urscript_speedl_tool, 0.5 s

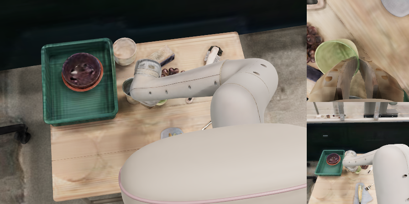R 5 1301 551, 8 99 13, -49 16 -86, 5. Camera 1362, 0 92 39, 100 0 0

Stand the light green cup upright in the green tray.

speedl(in_tool([-0.005, -0.017, -0.137, 0.00, 0.00, 0.00]), a=5)
rq_move(255)
